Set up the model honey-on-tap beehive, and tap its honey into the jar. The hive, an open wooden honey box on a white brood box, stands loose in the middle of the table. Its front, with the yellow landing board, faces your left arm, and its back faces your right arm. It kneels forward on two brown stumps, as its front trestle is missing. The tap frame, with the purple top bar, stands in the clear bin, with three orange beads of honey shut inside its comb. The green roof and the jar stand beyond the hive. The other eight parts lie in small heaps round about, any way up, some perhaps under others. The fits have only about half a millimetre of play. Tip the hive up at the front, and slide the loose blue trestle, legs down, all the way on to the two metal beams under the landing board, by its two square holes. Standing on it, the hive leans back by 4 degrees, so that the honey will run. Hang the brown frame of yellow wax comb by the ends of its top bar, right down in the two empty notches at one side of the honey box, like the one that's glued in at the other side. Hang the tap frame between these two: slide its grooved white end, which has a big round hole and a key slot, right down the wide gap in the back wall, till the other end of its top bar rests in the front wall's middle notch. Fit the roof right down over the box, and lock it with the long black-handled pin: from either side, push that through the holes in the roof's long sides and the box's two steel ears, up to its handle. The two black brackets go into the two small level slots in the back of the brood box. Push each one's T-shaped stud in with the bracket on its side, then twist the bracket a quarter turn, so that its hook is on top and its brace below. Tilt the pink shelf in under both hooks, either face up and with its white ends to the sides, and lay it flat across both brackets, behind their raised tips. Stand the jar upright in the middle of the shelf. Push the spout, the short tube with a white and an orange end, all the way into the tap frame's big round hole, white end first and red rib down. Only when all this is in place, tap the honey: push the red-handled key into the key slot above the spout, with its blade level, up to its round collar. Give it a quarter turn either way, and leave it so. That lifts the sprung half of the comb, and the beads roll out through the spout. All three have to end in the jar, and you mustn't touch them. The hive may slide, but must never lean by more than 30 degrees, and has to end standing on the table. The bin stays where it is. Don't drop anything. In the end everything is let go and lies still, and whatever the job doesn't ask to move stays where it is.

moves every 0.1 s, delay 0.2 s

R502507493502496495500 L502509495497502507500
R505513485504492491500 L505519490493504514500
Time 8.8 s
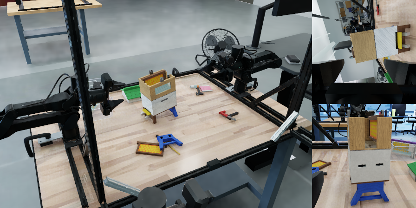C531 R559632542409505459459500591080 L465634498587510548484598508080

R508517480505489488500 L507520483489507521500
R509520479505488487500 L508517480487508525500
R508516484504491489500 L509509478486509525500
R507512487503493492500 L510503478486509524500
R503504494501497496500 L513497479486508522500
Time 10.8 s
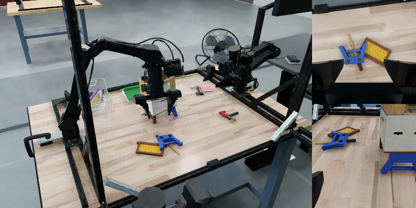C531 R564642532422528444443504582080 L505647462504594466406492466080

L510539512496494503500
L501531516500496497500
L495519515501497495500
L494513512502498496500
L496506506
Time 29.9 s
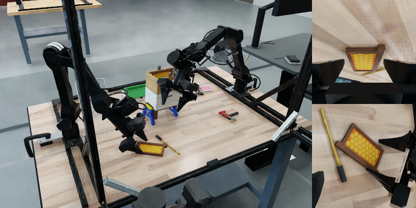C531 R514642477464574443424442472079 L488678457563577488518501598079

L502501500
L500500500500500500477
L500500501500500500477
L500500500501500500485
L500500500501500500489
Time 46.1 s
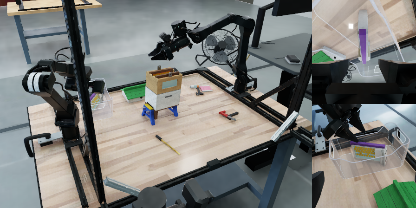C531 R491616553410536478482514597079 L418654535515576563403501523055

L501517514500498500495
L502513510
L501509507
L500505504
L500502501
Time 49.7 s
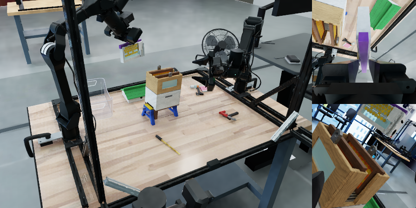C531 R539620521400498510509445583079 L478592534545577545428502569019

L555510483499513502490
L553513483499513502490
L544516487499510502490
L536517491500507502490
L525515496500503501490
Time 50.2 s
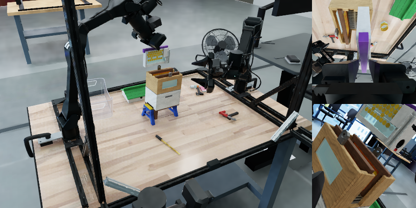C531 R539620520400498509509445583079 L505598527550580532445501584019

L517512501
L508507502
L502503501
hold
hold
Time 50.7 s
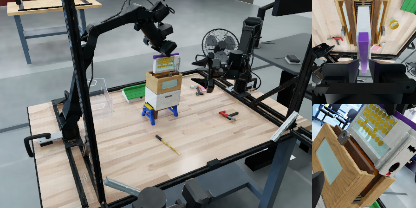C531 R539620520400498509509445583079 L512604526550581530448501585019

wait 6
L500500499
L500502498501500500490
L500502498
hold
hold
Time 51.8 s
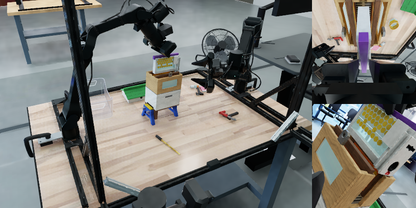C531 R539620520400498509509445583079 L512604526550581531448500585019

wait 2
L500503500
L500505499
L500505499
L500505500
L499505501
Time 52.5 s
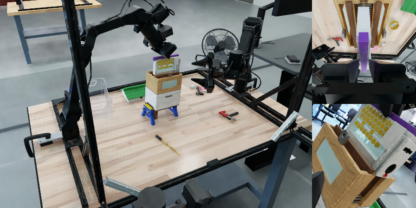C531 R539620520400498509509445583079 L512606525550581531448500585019

L500505500
L500504499
hold
hold
hold
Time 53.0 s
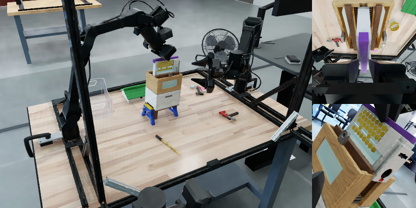C531 R539620520400498509509445583079 L512608525550581531448500585019

hold
L500507500
L500516500
L500521500
L499521499
L499518499
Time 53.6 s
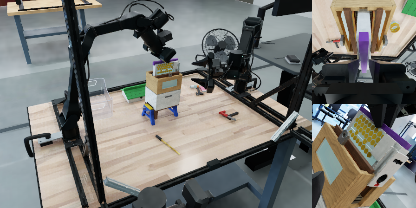C531 R539620520400498509509445583079 L512613525550581531448500585019

L500516500
L500513500
L500510499
L500508500
L500506500
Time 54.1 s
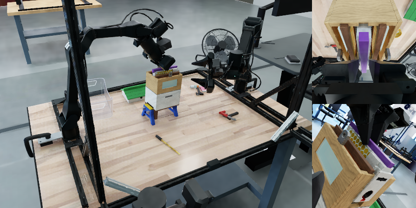C531 R539620520400498509509445583079 L511620525550581531448500585019

L500505500
L500505500
L500505500
L500505500
L500504500
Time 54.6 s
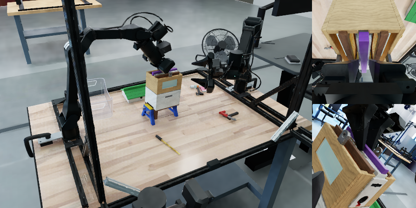C531 R539620520400498509509445583079 L511623525550581531448500585019

L500503500
L500503500
hold
hold
L500501500500500500514
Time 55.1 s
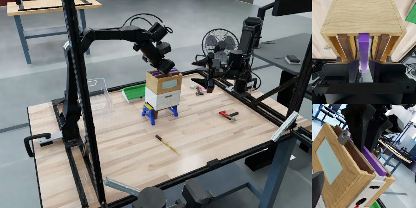C531 R539620520400498509509445583079 L511623525551580531447500585019

hold
hold
L500501500500500500496
hold
hold
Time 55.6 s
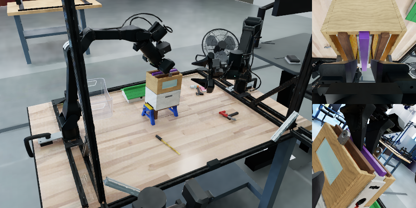C531 R539620520400498509509445583079 L511623525551580532448500585025

hold
hold
hold
R492493505497502500500 L498491499
R485486510494503500500 L496482497
R474478515493503498500 L488472486502503500500
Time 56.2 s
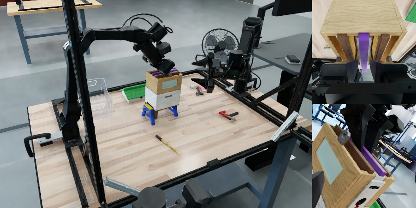C531 R538619520401498510509445583079 L511623525551580531447500585022

R467474517493503496500 L481467475503507499500
R462474520496501494500 L485479460506520506500
R461478521499500492500 L493493449509532514500
R461483523501498488495 L501512446510539520508
R463488524501496486495 L505522450509541521508
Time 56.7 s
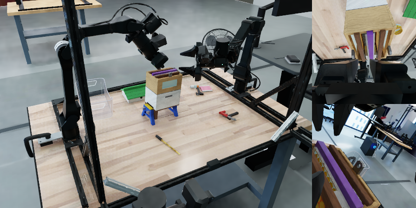C531 R521609529401508514508451587079 L505612510551583524471490595022

R467494527500495483493 L508533455507539520510
R469498529500494481500 L508539458506538520506
R474504532498493479494 L506544463504534518507
R477509535496493478495 L503547468503531517500
R483516536492492476492 L500551473501526514506
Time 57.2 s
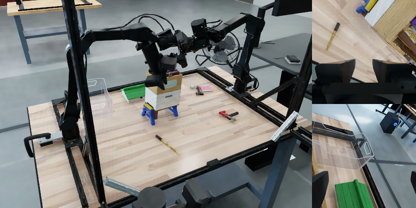C531 R505607544408538506486453587070 L508629488529596505542482589035

R486518537489492475495 L497553477501522513500
R486525537485492477492 L493554482500516511500
R484529536482492480495 L490553486500513510500
R480536531484494485492 L488546491499508508500
R477540526486495490495 L488539494499505506500
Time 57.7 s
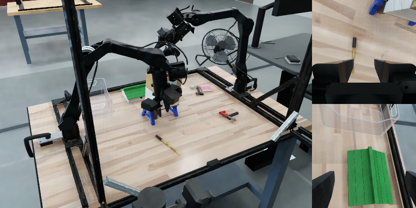C531 R497618563431570483462485591058 L506655477508600499573495569040

R474544519490498495493 L490528497500502503500
R473545515493499498495 L492520498500501502500
R475546508 L497509499
R477548506500500501500 L500502499
R482542502501501503500
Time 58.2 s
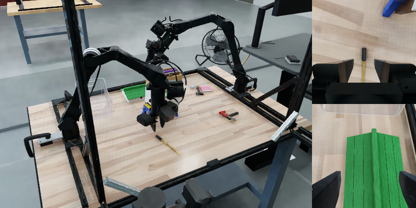C531 R485640572439573469458504591049 L501668475501600497575501566040

R486537500502501503500
R490526499502501502500
R493519499502501502500
R496509500
R499503500
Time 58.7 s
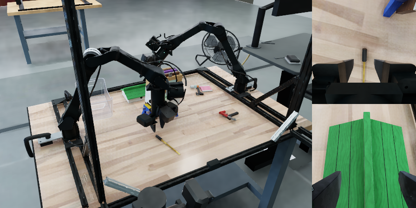C531 R479657572436571471459499591049 L501668475501600497576501565040

hold
hold
hold
hold
hold
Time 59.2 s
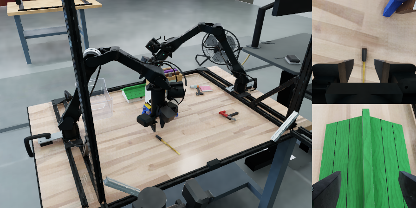C531 R478658572436571472459499591049 L501668475501600497576501565041

R495504498499500500493
R491509496499500500493
R487514494500499500489
R486516493500499500493
R488513495
R491509497
R493506497
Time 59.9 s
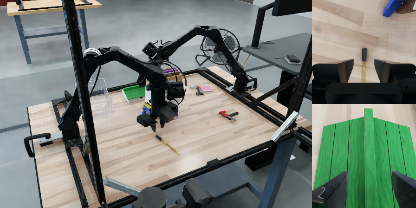C531 R473664569436571471458500591037 L501668475501600497576501565040

R495505498
R497503499
hold
R499500500500500500463
R500501500500500500463
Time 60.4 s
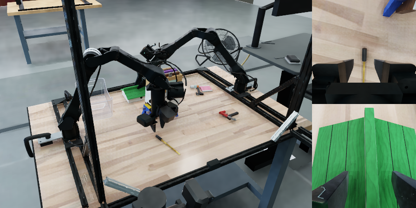C531 R471666568436571471458499591037 L501668475501600497576501565041

R500500500500500500477
R500500500500500500491
R500500500500500500491
R500500500500500500491
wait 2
R500491500
R500482500
R505470494498498498491
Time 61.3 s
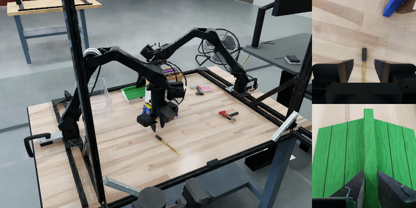C531 R471666568436571471458500591010 L501668475501600497576501565041

R509460489496497496491
R513453484494496495491
R515449481494496496491
R515447482497497498491
R515447484499497499491
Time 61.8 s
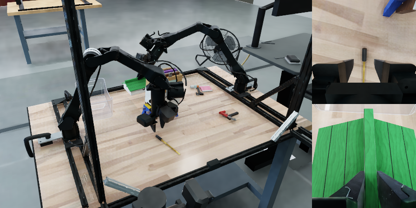C531 R475646563442573463454509589010 L501668475501600497576501565041

R515447485501498501491
R516447485501500503491
R518448484502500505491
R519449482503500505491
R522452478504500506491
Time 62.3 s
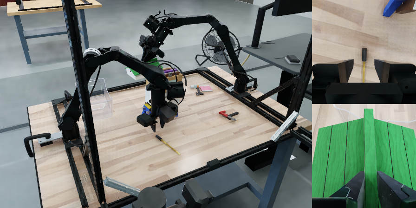C531 R483620555442572462452507588010 L501668475501600497576501565041

R524455475503501506491
R527464468502500506491
R529470464501500506491
R530485460500498504491
R530495458498497502491
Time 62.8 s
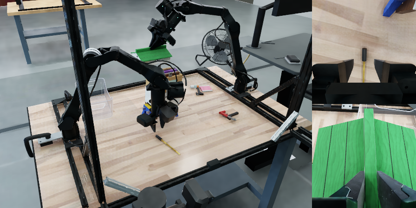C531 R495600541435568466452497587010 L501668475501600497576501565041

R526505464498496500491
R522508470498496500491
R515508479498497500491
R511507484498498499491
R506502493
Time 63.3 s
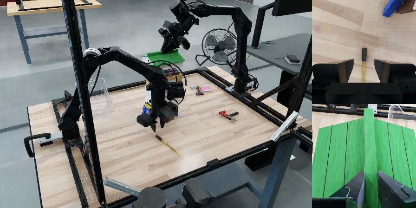C531 R507602524436566461447499584010 L501668475501600497576501565041

R503500497
hold
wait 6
R499507500
R499511500500500501491
R499511500
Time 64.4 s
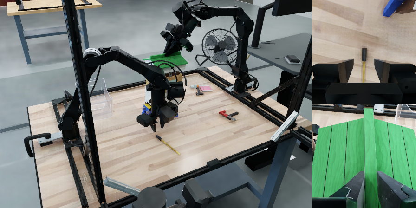C531 R508603522437566459446500584010 L501668475501600497576501565041

R499509500
R499509499
R499509499
R499507500
R500505500
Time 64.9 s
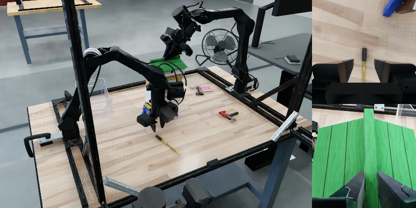C531 R508608522436566459446500584010 L501668475501600497576501565041

R500506500
R500506500
R499505500
R499506500
R500504500
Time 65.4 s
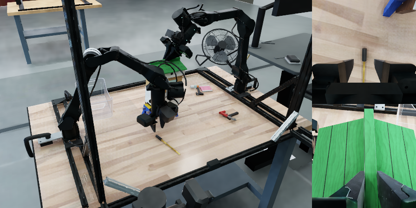C531 R508609522436565459446500584010 L501668475501600497576501565041

R500502500
R500502500
R500502501
R500502500
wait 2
R500501500500500500514
R501500500500500500513
R500500500500500500511
hold
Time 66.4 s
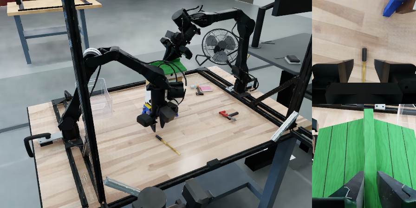C531 R508610522436565459446500584021 L501668475501600497576501565041

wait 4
L499507501498500498496
L499513502495500496500
L498519503494500494490
L499521502494501494492
L499518501496500496495
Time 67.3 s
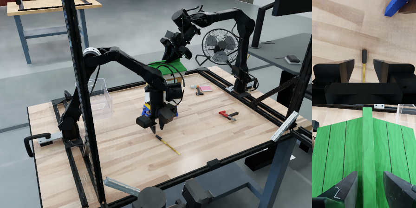C531 R508610522436565459446500584022 L501672476506600492576501565035

L501512500
L501509500
L500508500
L499505500
L500502500
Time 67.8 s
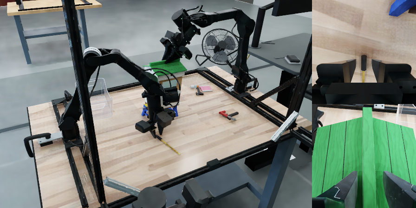C531 R508610522436565459446500584022 L501679476510599489576500565031

L500501500500500500470
L500500500500500500470
L499501500500500501482
L500500500500500500489
L500500500499500500489
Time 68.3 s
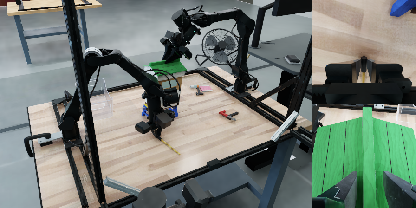C531 R508610522436565459446500584022 L501679476509599489576500565011

L499501500500500500489
hold
hold
hold
hold
